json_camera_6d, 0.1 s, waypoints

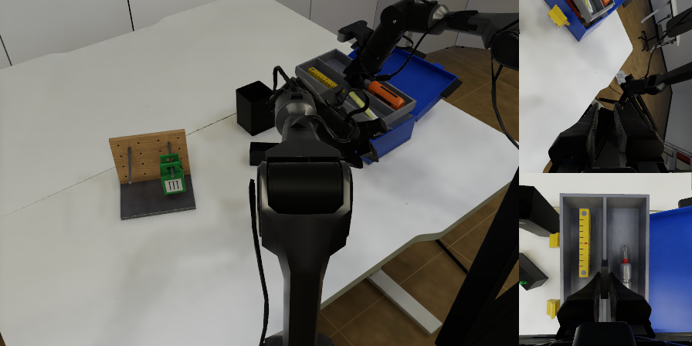R 233 -225 1217, -26 44 86, 78 -43 46, 10. L 190 -28 896, 63 37 68, 77 -36 -53, 23. Camera 803, 0 -73 -68
{"right": {"position": [0.233, -0.225, 1.217], "rotation": [-0.570, -0.789, 0.230, 0.778, -0.429, 0.459], "gripper": 0.010}, "left": {"position": [0.190, -0.028, 0.896], "rotation": [-0.051, -0.859, 0.510, 0.772, -0.358, -0.525], "gripper": 0.023}}

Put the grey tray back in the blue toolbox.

{"right": {"position": [0.233, -0.219, 1.222], "rotation": [-0.573, -0.785, 0.234, 0.779, -0.433, 0.454], "gripper": 0.000}, "left": {"position": [0.190, -0.027, 0.897], "rotation": [-0.047, -0.859, 0.510, 0.771, -0.355, -0.528], "gripper": 0.024}}
